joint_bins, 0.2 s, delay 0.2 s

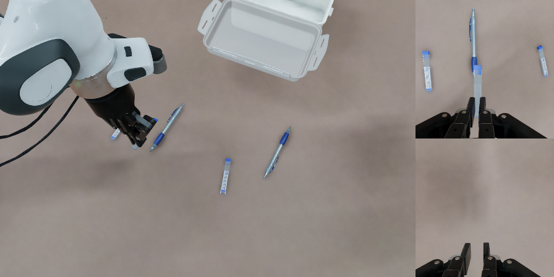R joints 43 -9 -33 -152 -10 147 -81, 425 -455 131, 7 -1 -100, 99 15 6, 21. L joints -2 18 -44 -135 -3 151 -12, 338 121 86, -13 -21 -97, -49 -84 25, 10. Camera 0 -3 799, 43 -1 -90, 0 -100 1

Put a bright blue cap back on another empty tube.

127 128 129 128 129 129 128 59 115 137 143 132 154 129 108 25
